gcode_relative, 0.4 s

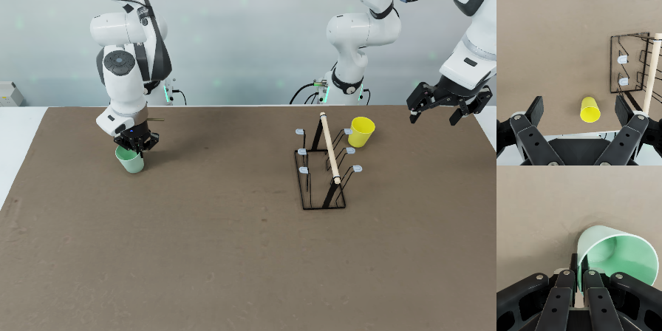R 414 -344 71, 0 -11 -99, 7 -99 11, 6. L 545 407 341, -5 -1 -100, -8 -100 1, 88. Camera 1057 -29 880, -59 2 -81, 2 100 1

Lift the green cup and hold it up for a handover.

T1 G91 G1 X1.0 Y3.8 Z12.5 A0.0 B0.0 C0.0 S0.4
